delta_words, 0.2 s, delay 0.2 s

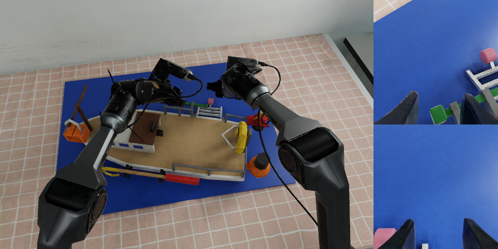R 137 701 568, 7 87 48, 99 0 -15, 35. L -40 642 523, 39 72 57, 83 0 -56, 32. Camera 779, 0 84 54, 100 0 0

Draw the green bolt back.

R right 0 open 1 L right 1 down 26 away 1 tipaway 1 open 1
